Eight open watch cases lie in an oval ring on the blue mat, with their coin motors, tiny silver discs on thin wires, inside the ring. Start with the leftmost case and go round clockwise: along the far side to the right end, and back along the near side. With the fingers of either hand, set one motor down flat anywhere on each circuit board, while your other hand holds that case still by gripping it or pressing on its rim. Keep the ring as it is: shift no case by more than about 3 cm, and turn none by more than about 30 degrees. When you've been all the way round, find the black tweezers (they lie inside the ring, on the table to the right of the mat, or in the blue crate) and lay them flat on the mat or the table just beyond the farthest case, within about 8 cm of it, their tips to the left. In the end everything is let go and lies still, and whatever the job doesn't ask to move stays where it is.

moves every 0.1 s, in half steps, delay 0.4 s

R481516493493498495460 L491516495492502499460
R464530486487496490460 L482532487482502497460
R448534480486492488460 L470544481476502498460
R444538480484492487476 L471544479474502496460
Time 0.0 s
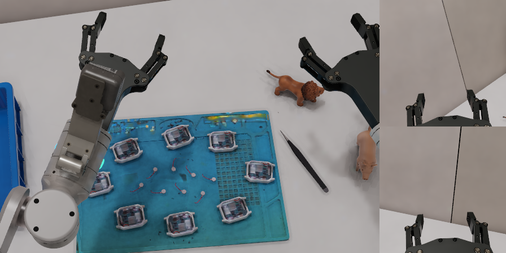C562 R548656369458494591591491541072e606665235 L486651368533488594593522470072e441664228

R450532482485492490488 L472540484478502497470
R448530482485490490500 L474540484478502497485
R446536482484490487500 L470544481476502498500
R448530482488492488500 L472538482478502499500
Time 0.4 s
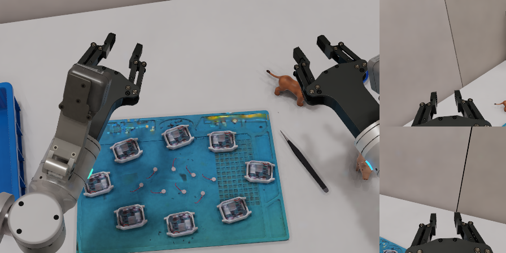C562 R541663367455507589588489545026e605665235 L482658366535500594593516466023e438664226

R448530482487490490500 L472540484478500497500
R444536480483488489500 L472544482476500496500
R450534482485490490500 L472542482478500497500
R450534484487490490500 L472540484478500499500
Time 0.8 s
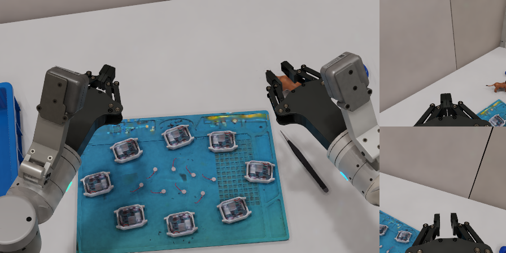C562 R530671363451521585584487552019e604665237 L477667362536515592592508462000e434662223

R446540482486488488500 L470546481474500498500
R450534482485488490500 L472538486478500497500
R450532484485488492500 L470536487480498497500
R446538484485488490500 L468542483476498498500
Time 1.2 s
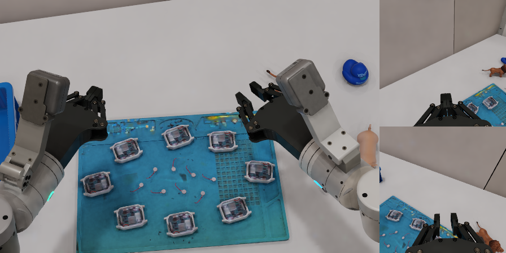C562 R519680358447536577579487560019e601665242 L471677358538531587592498461000e431661222

R450536484487488492500 L470538485478498499500
R450536482485486492500 L472536488478498499500
R448540482483486491500 L470542483474498498500
R450534484487488492500 L472538486478498499500
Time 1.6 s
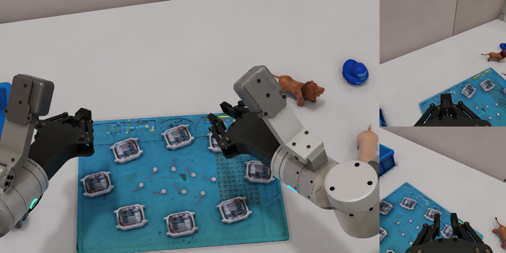C562 R509688354444548567572489568019e597665248 L466686354538546580592489463000e429659222

R454532485489488494500 L473534488480498499500
R456532485489488494500 L475532488480498497500
R463528488489488494500 L477528491484498498500
R469520491490490497500 L481524493488498500500
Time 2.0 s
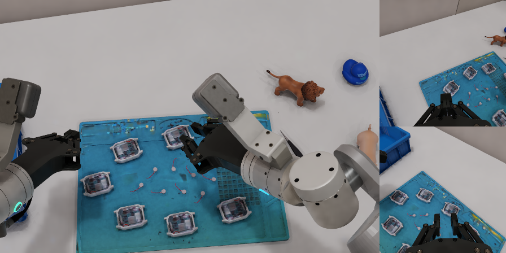C562 R499696350441558556565493576019e592664254 L461695350538558572592482466000e427658224

R482512497494496497500 L489514494492498501500
R482510495496496497500 L493510495492500499500
R483510493496496497500 L492512497492500499500
R484510496496496499500 L490510499494498501500
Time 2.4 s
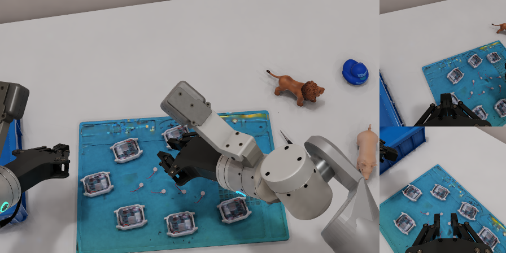C562 R491702347439564546558497581019e588663259 L456701348537566565593477470000e426656226

R486508496496496499500 L492508497494498499500
R488508498496496497500 L494508497e489490504
R486508496 L494508497496500499500e487488506
R488508496496496499500 L488510496493500503500
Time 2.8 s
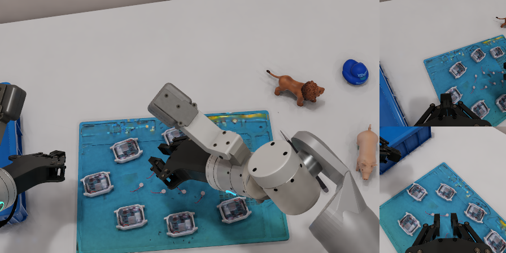C562 R488705346439567543556498583019e586662261 L455704347537570562593476472000e425656227

R492506497e502492514 L494506499
R496500501
R501500504
hold
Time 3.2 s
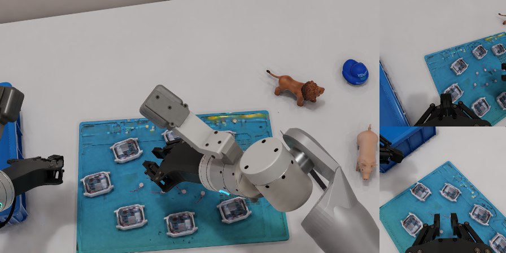C562 R486706345439568540554500584019e585661263 L454705346537571559593474473000e424655228

hold
hold
hold
R494516499502488502500 L512526502500506500500
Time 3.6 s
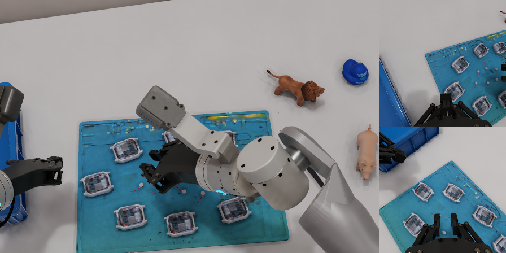C562 R485707345438568539553500585019e585660265 L454706346537572559593474473000e424654229

R488530496501478504500 L526552502500512500500
R496538499502476500500 L531562497498514500500
R494540501504476503500 L525554498498510498500
R492540501503476505500 L514544500500506500500
R494538499502478502500 L510536499
R492520499502486500500 L508522499500504500500
R494516501502494500500 L504508499
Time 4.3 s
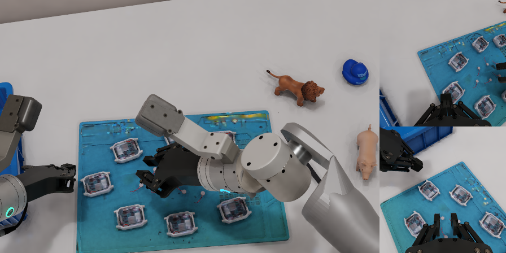C562 R483712344431566530540501592019e585657268 L458715346542572556590474466000e425654231

R494516497502494502500
R496518497500494502500
R496516499500494502500
R494514499
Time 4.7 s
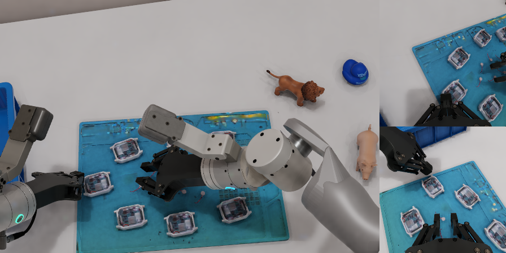C562 R482718344426563522528500596019e583655273 L460721346543572555589474464000e426655233

R494514497502496500500
R494514497502494500500
R496508497e494490511
hold
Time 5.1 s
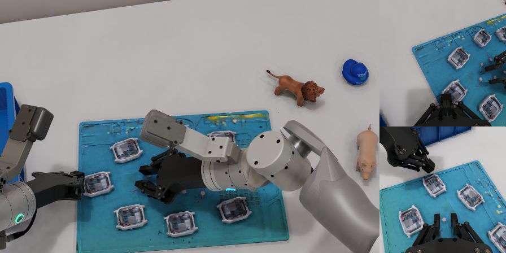C562 R481721344424562519525500597019e581654274 L460721346543572555589474464000e426655233

hold
hold
hold
hold
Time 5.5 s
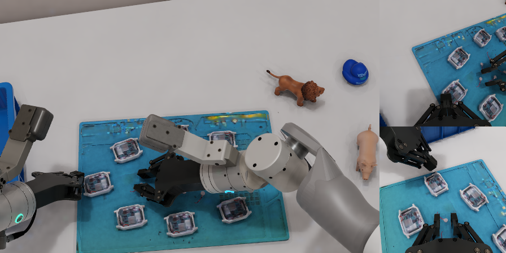C562 R481723344423562517522500598019e580653275 L460721346543572555589474464000e426655233

hold
R498506500 L500510502
R496514499 L499520504
R498516500 L502520500
R498510500 L502512498
R500508500 L502510498
R498508500 L501510496
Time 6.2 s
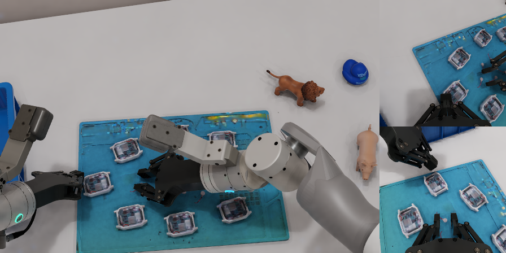C562 R480724344423562518522499598019e579653275 L459722347543572555589474463000e426655233

R500506498498500500488 L503508496
R500506498498500500488 L500506498
R500504498498500500493 L501506496
L501504496
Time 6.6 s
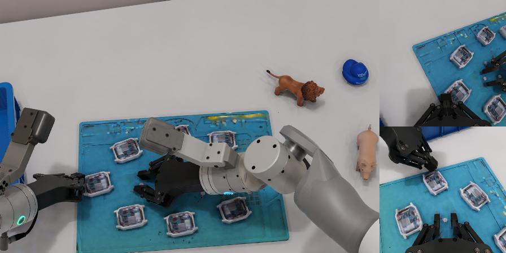C562 R480726344423562518522499598018e578652275 L460724347543572555589474463000e427655234

L503504496
L503504496
R494484499500500500508 L500504498
R488464498 L500504498
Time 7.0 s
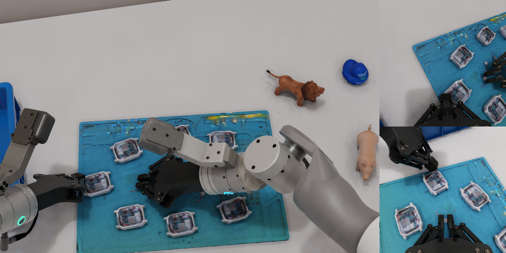C562 R480726344423562517522500598006e577652275 L460724347543571555589474463000e427655234

R467464501502506502500 L500504498
R455480501502510502500 L500502498
R452490495500510502500e478498501
R462490496500508502500e483496504
R472494498500504500500
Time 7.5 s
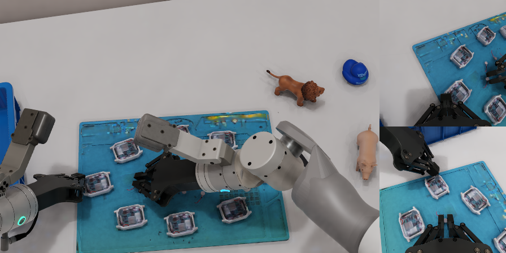C562 R478722345424562519524499597006e577652275 L460724347543571555589474463000e427655234

R474492498500504500500
R480494501500504500500
R482494501502504502500
R484494502500504502500
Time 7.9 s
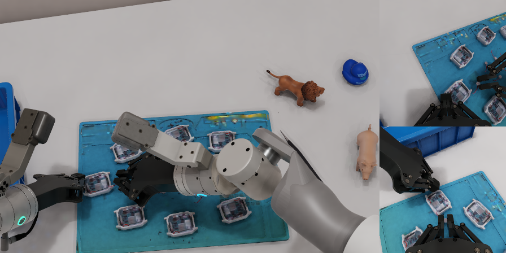C562 R471721344425562523530500595006e574652275 L460724347543571555589474463000e427655234

R484496500500504500500
R484496500500504500500
R488496498
R496498499e503494507
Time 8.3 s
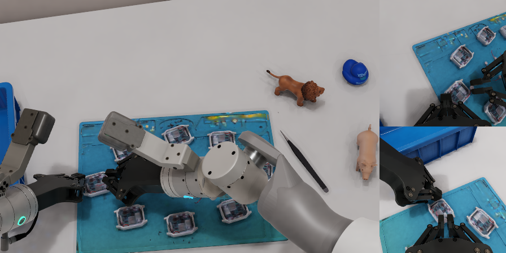C562 R467720344426562526533500595006e571652275 L460724347543571555589474463000e427655234

Re505494507
R501498504
R501498504
hold
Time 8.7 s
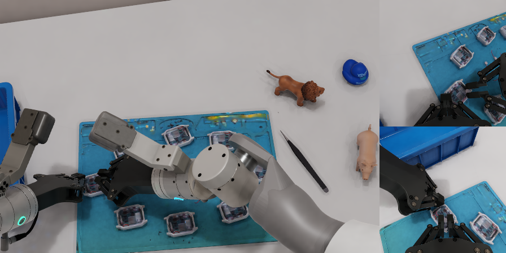C562 R464720344426562527534500594006e570652274 L460724347543571555589474463000e427655234

hold
hold
R498510502 L500502498
R494522501
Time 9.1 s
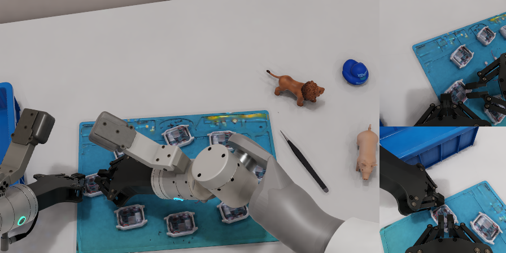C562 R464720344426562527534500594006e570652275 L460724347543571555589474463000e427655234

R490524499
R490518499
R494510499500500500514
R496504497500500500506
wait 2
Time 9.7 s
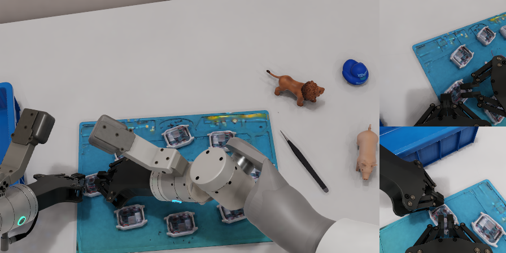C562 R464723345426562527535500594006e567651275 L460724347543571555589474463000e427655234

hold
hold
hold
R507484497
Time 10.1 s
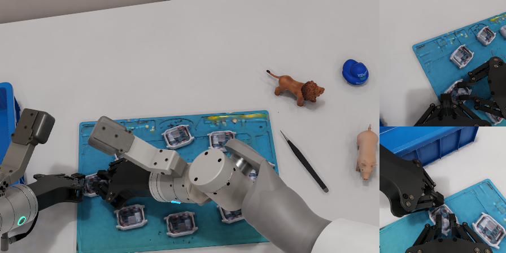C562 R463724345426562527535500594013e566651275 L460724347543571555589474463000e427655234

R511466496
R537474508500506500500 L500482498
R558490519500512502500 L500462498
R573504523500514500505e563506499 L509464520502496500500
R573504523500512500505e561504499 L514474541504492501500
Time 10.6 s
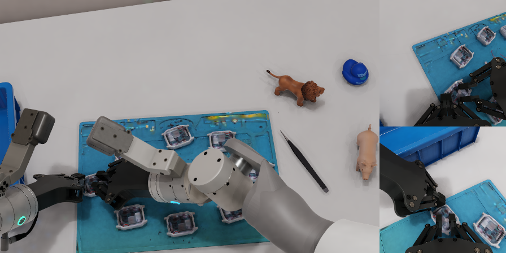C562 R464722344426562527535500594013e568651275 L460724347543571555589474463000e427655233

R568502520500510498500 L522482544504492499500
R550508516500510500500 L521484548506490499500
R531514509 L521486550506490501500
R523514506500504502500 L522484546504490501500
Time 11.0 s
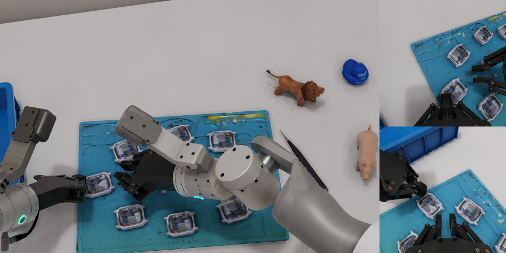C562 R477720348429562534542499591016e579654274 L462722347542573553590473466000e428656234

R523512507 L514482541504492501500
R518510505 L509482532506496499500
R508504503 L504484529506496501500
L502486527504494501500
